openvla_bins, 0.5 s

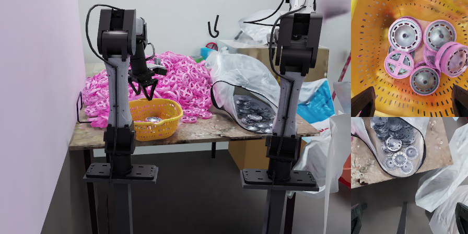R 368 -198 1132, 3 66 75, 100 3 -7, 98. L -116 -85 1254, 12 88 47, 59 31 -74, 78. Camera 554, 1 -92 -38

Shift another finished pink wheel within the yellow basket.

128 128 128 128 128 128 255 118 163 151 116 91 148 204
